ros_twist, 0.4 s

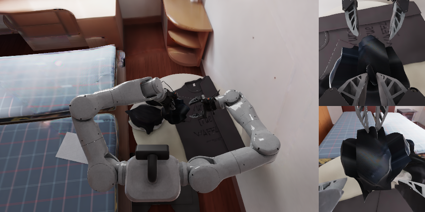R 391 -218 222, 0 85 -53, 100 0 0, 79. L 390 -108 267, 3 -50 -87, -100 -5 0, 12. Camera -84 -33 1200, 46 1 -89, 1 -100 -1

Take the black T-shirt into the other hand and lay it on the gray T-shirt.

right_twist: {linear: {x: -0.001, y: 0.045, z: 0.001}, angular: {x: 0.00, y: 0.00, z: 0.00}}
right_gripper: {position: 0.079}
left_twist: {linear: {x: 0.000, y: 0.000, z: 0.000}, angular: {x: 0.00, y: 0.00, z: 0.00}}
left_gripper: {position: 0.000}
